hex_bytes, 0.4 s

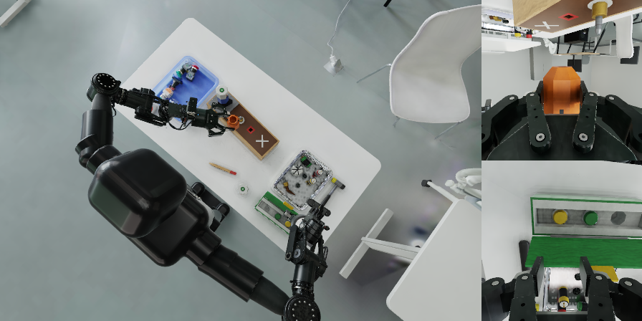R 221 1153 -27, 4 99 12, -82 -3 57, 42. L -29 1128 359, 97 24 -8, 8 0 100, 49. Camera 1316, 0 98 18, 100 0 0

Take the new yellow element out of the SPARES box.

8C57EE91483B8C485382F800800800800800800EF5
